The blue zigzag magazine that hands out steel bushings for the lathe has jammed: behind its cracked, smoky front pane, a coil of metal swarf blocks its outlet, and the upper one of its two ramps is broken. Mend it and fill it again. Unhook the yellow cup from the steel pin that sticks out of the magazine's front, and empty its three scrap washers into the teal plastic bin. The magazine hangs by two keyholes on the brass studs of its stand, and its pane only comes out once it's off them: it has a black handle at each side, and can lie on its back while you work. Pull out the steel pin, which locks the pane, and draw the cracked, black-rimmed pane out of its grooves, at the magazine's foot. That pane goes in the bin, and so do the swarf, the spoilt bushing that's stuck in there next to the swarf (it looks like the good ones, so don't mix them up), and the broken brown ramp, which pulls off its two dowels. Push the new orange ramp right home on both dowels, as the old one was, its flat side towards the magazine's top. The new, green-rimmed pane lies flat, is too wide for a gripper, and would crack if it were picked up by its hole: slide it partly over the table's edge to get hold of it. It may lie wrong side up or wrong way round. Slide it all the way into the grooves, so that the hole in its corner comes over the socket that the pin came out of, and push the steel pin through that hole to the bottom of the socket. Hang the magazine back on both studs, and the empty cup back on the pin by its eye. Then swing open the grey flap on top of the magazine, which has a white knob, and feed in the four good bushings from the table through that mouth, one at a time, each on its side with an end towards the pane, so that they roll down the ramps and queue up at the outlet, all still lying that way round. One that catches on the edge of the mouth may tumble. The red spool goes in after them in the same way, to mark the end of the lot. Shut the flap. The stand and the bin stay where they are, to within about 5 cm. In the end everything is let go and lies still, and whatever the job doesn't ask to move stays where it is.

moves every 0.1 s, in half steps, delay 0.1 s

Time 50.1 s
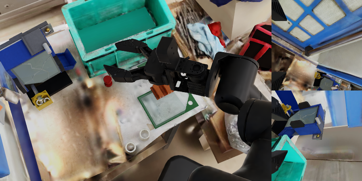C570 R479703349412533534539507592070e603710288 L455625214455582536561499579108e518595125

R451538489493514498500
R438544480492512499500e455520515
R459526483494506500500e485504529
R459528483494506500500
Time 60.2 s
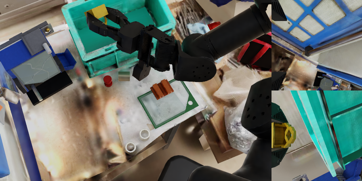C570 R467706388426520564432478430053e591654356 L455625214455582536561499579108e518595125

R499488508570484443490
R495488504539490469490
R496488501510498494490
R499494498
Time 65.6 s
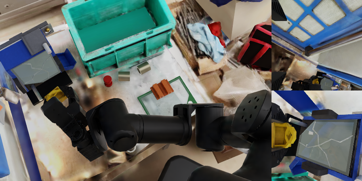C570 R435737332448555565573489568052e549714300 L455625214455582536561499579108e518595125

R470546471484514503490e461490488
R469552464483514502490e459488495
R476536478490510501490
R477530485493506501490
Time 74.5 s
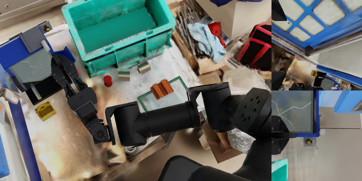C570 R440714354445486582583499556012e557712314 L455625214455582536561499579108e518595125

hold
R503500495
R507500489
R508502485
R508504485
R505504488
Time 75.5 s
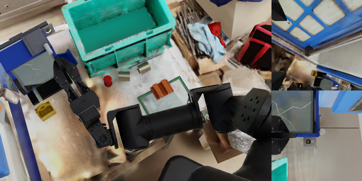C570 R442713351445485582583500556012e559712313 L455625214455582536561499579108e518595125

R502506496
R502506496
R500506497
R500506497
R500506497
R500506497
R500506497
R500504497
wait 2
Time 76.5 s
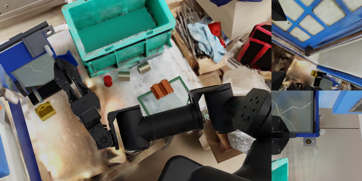C570 R442713350445485582583500556012e559712313 L455625214455582536561499579108e518595125

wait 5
R515488477497498503490
R528476452494498505490
R533468440494496508490
R520480462497496505490e526512475
R520502462494494508490e528514465
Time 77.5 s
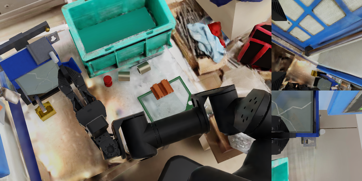C570 R447708341443485581581504558012e564714311 L455625214455582536561499579108e518595125

R529522451486494515490
R530524437485490516490
R521518453489492509490
R523522456486486499490
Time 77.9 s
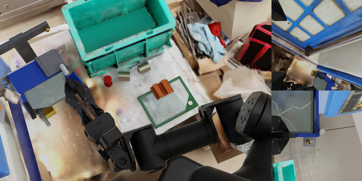C570 R452712331440487579578516561012e571715306 L455625214455582536561499579108e518595125

R530522446479478494490e569496494
R522518458485482495490e553498491
R517514483488484486490
R515510495489480475490
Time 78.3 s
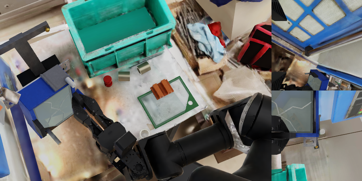C570 R456716324431498572571519568012e579715306 L455625214455582536561499579108e518595125

R513504497490478469490
R510498502491478471490
R507494508492480472490
R506494510492480470490
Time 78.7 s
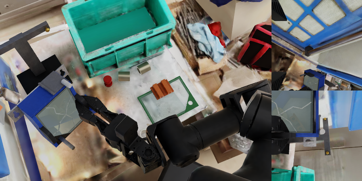C570 R458719323423520560563509577012e586709316 L455625214455582536561499579108e518595125

R505492512492480470490
R500486516495480473490e495472546
R499484517495482473490e485474544
R500488516494482471490
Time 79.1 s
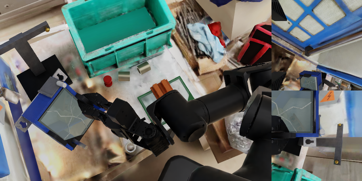C570 R460722324423546545550499587012e586702328 L455625214455582536561499579108e518595125

R500486518494480471490
R500486518494480471490
R498488523497482471490
R498490523497482471490
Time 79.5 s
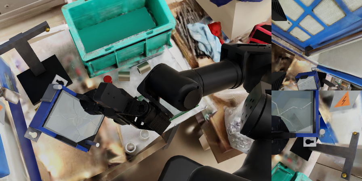C570 R462722325430565530535494594012e578695338 L455625214455582536561499579108e518595125

R498492523495482470490
R498492520494482468490
R498494520494482468490
R499496514492480470490
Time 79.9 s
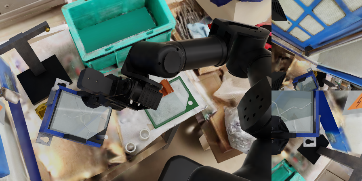C570 R463722328445581518519492598012e567686346 L455625214455582536561499579108e518595125

R500498516491482468490
R502498514493482467490
R500498513493480467490e434422528
R501498510491480468490e432418522
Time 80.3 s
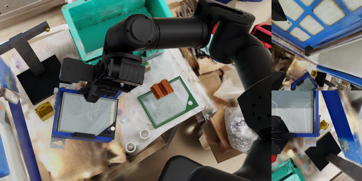C570 R464724330464593506503494600012e553675351 L455625214455582536561499579108e518595125

R505504515493480467490
R503514513493480467490
R500534500492488478490
R497542497495498491490e485500495
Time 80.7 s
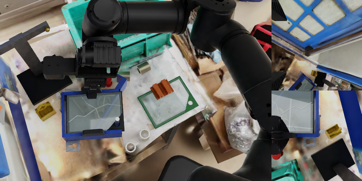C570 R465727333483599501490497599012e542666352 L455625214455582536561499579108e518595125

R503544492495500497490e503506500
R506532492
R505526493
R504522489495498497490
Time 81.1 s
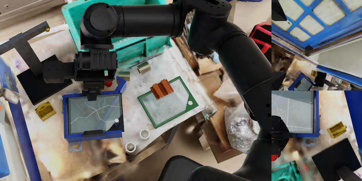C570 R465735334484599501490497599012e541667351 L455625214455582536561499579108e518595125

R504514486493498498490e500486506
R504510489494500500490e506478510
R503506497
R503510495
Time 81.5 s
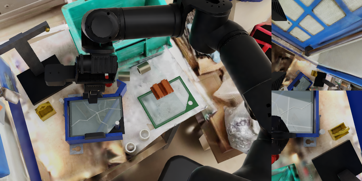C570 R465738334484599500490498599012e542667351 L455625214455582536561499579108e518595125

R504512489
R502512487495498497490e501482507
R502506487e501472510
R506502495
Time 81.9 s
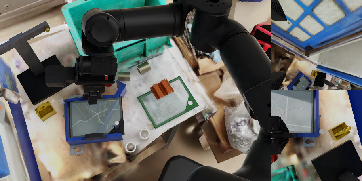C570 R464741332485599499489499599012e542666352 L455625214455582536561499579108e518595125

R507500499
R506500498
R506500498
R507500496
R507502496
R507502496
R507502496
R507502496
R507502496
R505502496
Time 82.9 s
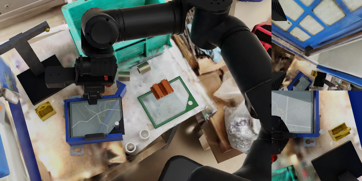C570 R465741333485599499489499599012e542664352 L455625214455582536561499579108e518595125

R503500497
hold
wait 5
R500500497498500501525
R499500498500500500525
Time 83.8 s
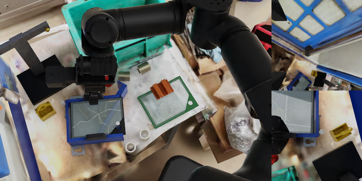C570 R465740332485599498489501599015e542664352 L455625214455582536561499579108e518595125

R500502500500500500521
R501504502500500500508
R503504503
R504506505
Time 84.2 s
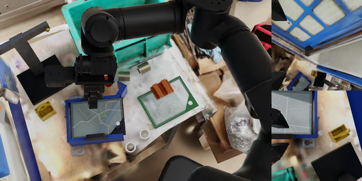C570 R465740332485599497489501599035e542664352 L455625214455582536561499579108e518595125

R504506505
R505506503
R513464502501500502500
R523422502500500506500
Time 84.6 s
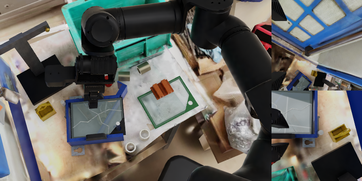C570 R465739331485599497489502599035e544663353 L455625214455582536561499579108e518595125

R522438505496500520500
R525476502492498531500
R536500496489496533500e636492520
R538504492488496532500e641472514
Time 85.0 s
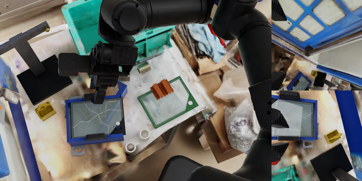C570 R469728330465593489486506599035e562659357 L455625214455582536561499579108e518595125

R542506490491492529500
R544506486491490529500
R547508481491486526500
R550512478492482525500
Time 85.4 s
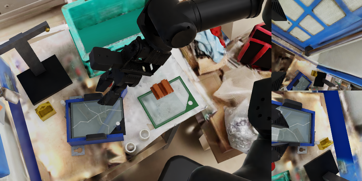C570 R474726328447582480478510597035e584651358 L455625214455582536561499579108e518595125

R549516474493478522500
R549518471493476519500
R545516472496476520500
R543514471496476520500
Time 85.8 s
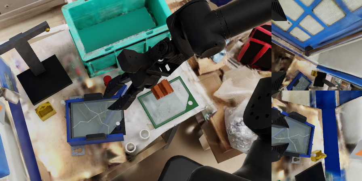C570 R480726323436569466460508591035e597640354 L455625214455582536561499579108e518595125

R539514472496476517500
R534514481496482514500
R527512485496486511500
R519512492498492504500
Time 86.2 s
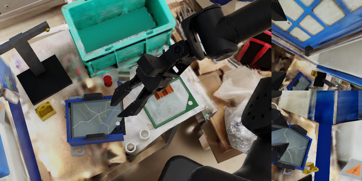C570 R486726317434559454446504584035e600637353 L455625214455582536561499579108e518595125

R515510493500492503500
R514506488500490506500
R516508489500492506500
R516508489498492507500
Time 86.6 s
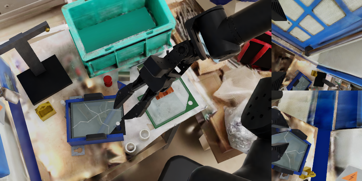C570 R488726315434556450440502580035e600638353 L455625214455582536561499579108e518595125

R516508489497490505500
R515508490498490504500
R510506494
R507508496
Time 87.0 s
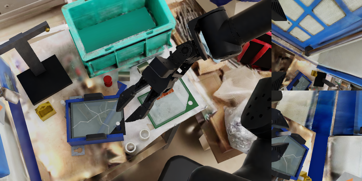C570 R490726313435552445435500576035e600639353 L455625214455582536561499579108e518595125

R506506498
R504506499
R504506499
R506506498
R506504498
R506504498
R506506498
R506506498
R506506498
R506506498
R506506498
R503502500
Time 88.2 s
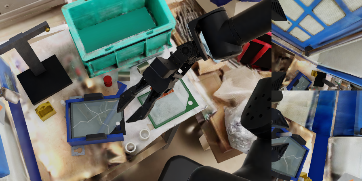C570 R490727313435552445435500576035e600639353 L455625214455582536561499579108e518595125

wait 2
R488512489
R476524478
R471526469
R471526472
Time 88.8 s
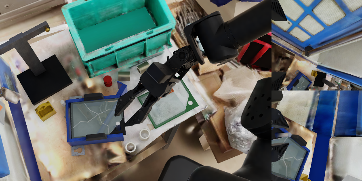C570 R488730310435553445435500576035e598643354 L455625214455582536561499579108e518595125

R482516482
R489506491
R496502498501500502465
R497500500501500502465
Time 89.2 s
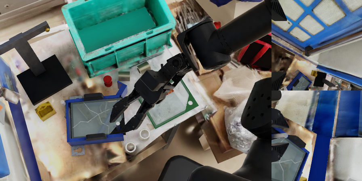C570 R485733307435552445435500576031e596647355 L455625214455582536561499579108e518595125

R498500501500500500475
R500502500500500500490
R500502500500500500490
R500500500500500500490
R500472500
R500442500
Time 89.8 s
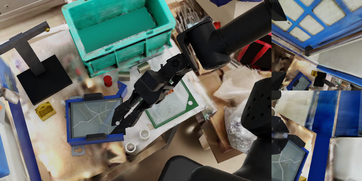C570 R484733307435552445435500576011e596647355 L455625214455582536561499579108e518595125

R497420497
R497416497
R487424479500498500490
R477434461499494498490
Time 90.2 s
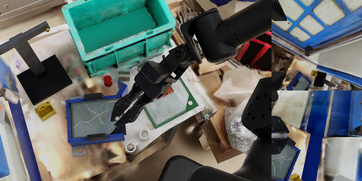C570 R484718307436553445436501577011e599640354 L455625214455582536561499579108e518595125

R470474447499492498490
R466514445499492498490
R468532441496492498490
R463534447
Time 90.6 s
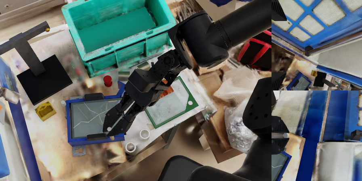C570 R479717297439554441432504573011e595644355 L455625214455582536561499579108e518595125

R460538450500498500490
R460538450502496499490
R459536456
R459530467501500502490
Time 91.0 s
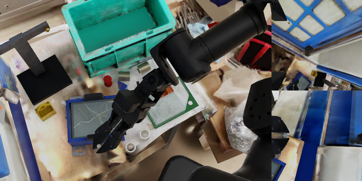C570 R470726287441555440431504572011e585659356 L455625214455582536561499579108e518595125

R467526473503502503490e472556489
R473520478e480548488
R482514482
R488514492
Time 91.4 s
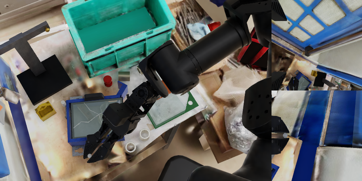C570 R465731283440555441431502572011e580668355 L455625214455582536561499579108e518595125

R493516495
R496516495
R498514494
R497512497
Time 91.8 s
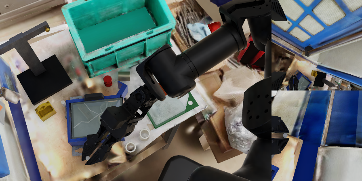C570 R464734282440555442431502573011e579671354 L455625214455582536561499579108e518595125

R499512498
R500512497
R500510497
R500504497
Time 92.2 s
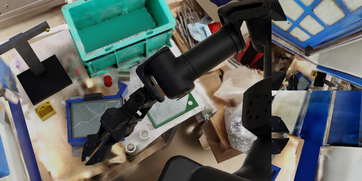C570 R464736282440555442431502573011e578672354 L455625214455582536561499579108e518595125

hold
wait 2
R502502499502500499524
R502502499502500499524
R500500497500500500520
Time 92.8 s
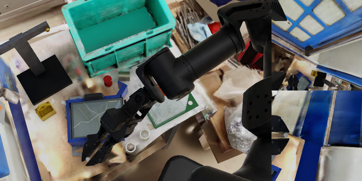C570 R464737282440555442431502573020e578672353 L455625214455582536561499579108e518595125

R499496498500500500508
hold
R499496498
R499496498
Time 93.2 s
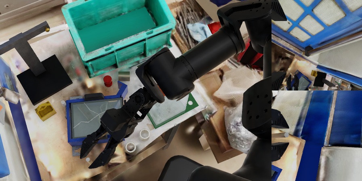C570 R464737282440556442431502573033e579670354 L455625214455582536561499579108e518595125

R499496498
R523472520507502505500
R545450540511504507500
R533462527523506512500
R509482498531508515500
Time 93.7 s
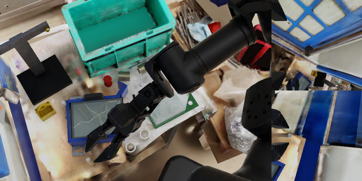C570 R468732287437557448433494574033e583665355 L455625214455582536561499579108e518595125

R502486475531506515489
R502488475533506517489
R501484473531508518491
R502486472530508516500
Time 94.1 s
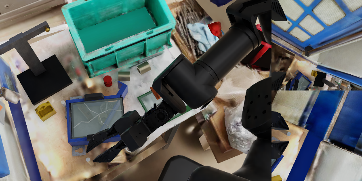C570 R468729286427560468441468574025e583667355 L455625214455582536561499579108e518595125

R502486472530506516500
R501486473531506518500
R503488476531506518500e466572469
R507490478531504518500e467566465
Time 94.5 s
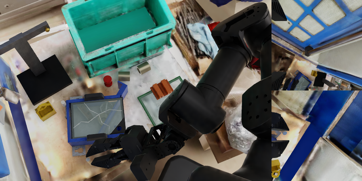C570 R468726283416554490454440565023e576678351 L455625214455582536561499579108e518595125

R516496489530502516500
R520500496528500518500
R525504513531498521500
R532510522531494521500
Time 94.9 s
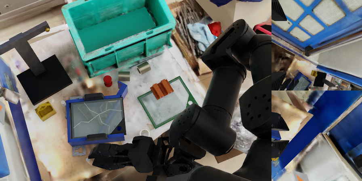C570 R470724284408540502466420550023e573683348 L455625214455582536561499579108e518595125

R542518540531492518500
R546520553530490519500
R546522560526488518500
R547524565523488515500
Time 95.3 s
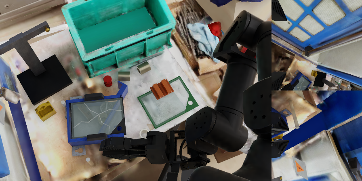C570 R478726292403524502478407531023e580674352 L455625214455582536561499579108e518595125

R541520560519490513500
R539520558519490513500
R541518560517488514500
R542520564519488513500
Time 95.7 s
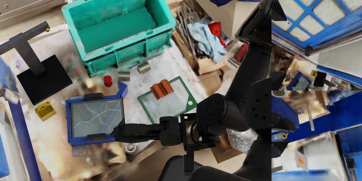C570 R485728302401514496485403519023e588665354 L455625214455582536561499579108e518595125

R540520566519488513500
R542520564517488514500
R538518560517488514500
R524514540512494508500
